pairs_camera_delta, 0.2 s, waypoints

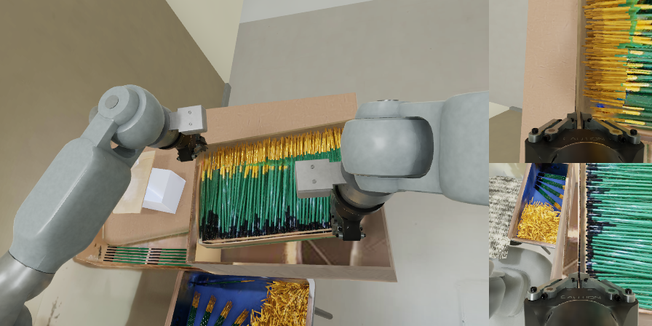R 160 122 661, 3 47 88, 0 -88 47, 3. L -90 -37 853, 29 11 95, 10 98 -15, 7. Camera 858, -38 -42 -83

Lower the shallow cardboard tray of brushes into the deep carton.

R: position x=+3 y=+5 z=+0 rotation rx=-0.1 ry=-0.2 rz=-0.4 grip=-3 | L: position x=-1 y=+6 z=-1 rotation rx=-0.2 ry=+0.0 rz=+0.1 grip=-7
